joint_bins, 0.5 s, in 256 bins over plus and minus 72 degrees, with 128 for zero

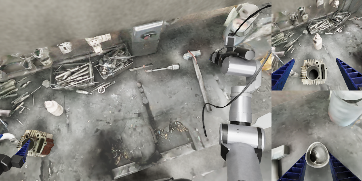R joints -51 -38 -16 -51 -21 60 -90, 609 -510 48, 66 -22 -72, -31 -95 0, 50. L joints 45 66 59 -123 109 51 117, 341 414 220, 76 -31 -57, -38 -93 1, 103. Camera 197 5 885, 34 -7 -94, -19 -98 0

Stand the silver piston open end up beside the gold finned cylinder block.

136 126 126 105 122 145 127 22 128 131 128 127 127 128 127 255
